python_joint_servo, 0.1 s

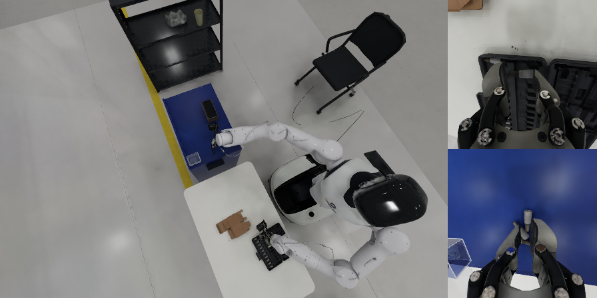R joints 14 -32 -34 -37 95 54 2, 462 -704 185, 14 -37 -92, -96 18 -22, 13. L joints 15 -70 0 -72 50 -25 -50, 477 38 53, 23 -21 -95, -97 -3 -23, 32. Camera 641 -246 1531, -15 -27 -95, -88 48 0
right.servo_j([0.244, -0.563, -0.592, -0.653, 1.662, 0.941, 0.038])
right.gripper.move(0.013)
left.servo_j([0.267, -1.229, 0.002, -1.252, 0.870, -0.444, -0.867])
left.gripper.move(0.032)

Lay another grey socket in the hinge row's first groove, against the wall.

right.servo_j([0.162, -0.628, -0.608, -0.520, 1.656, 0.910, 0.122])
left.servo_j([0.282, -1.248, 0.013, -1.216, 0.887, -0.444, -0.843])
left.gripper.move(0.021)
